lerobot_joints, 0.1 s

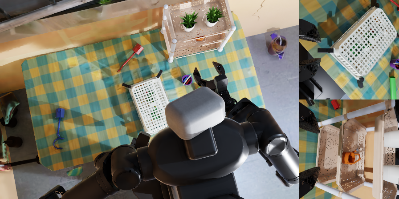R joints 38 -24 12 -132 -18 21 -20, 354 -190 173, 87 7 -49, 8 -100 1, 76. L joints 51 66 -26 -147 38 35 34, 89 157 108, 37 -29 -88, -63 -78 0, 35. Camera 19 146 1798, 15 -4 -99, -24 -97 0
{"right_j1.pos": 38.3, "right_j2.pos": -24.2, "right_j3.pos": 12.5, "right_j4.pos": -132.1, "right_j5.pos": -18.4, "right_j6.pos": 20.9, "right_j7.pos": -20.4, "right_grip.pos": 82, "left_j1.pos": 51.4, "left_j2.pos": 66.0, "left_j3.pos": -25.8, "left_j4.pos": -147.0, "left_j5.pos": 38.1, "left_j6.pos": 35.2, "left_j7.pos": 34.3, "left_grip.pos": 38}

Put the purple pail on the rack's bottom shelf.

{"right_j1.pos": 42.3, "right_j2.pos": -21.2, "right_j3.pos": 18.0, "right_j4.pos": -124.1, "right_j5.pos": -11.8, "right_j6.pos": 10.8, "right_j7.pos": -20.9, "right_grip.pos": 83, "left_j1.pos": 51.4, "left_j2.pos": 66.0, "left_j3.pos": -25.8, "left_j4.pos": -147.0, "left_j5.pos": 38.1, "left_j6.pos": 35.2, "left_j7.pos": 34.3, "left_grip.pos": 39}
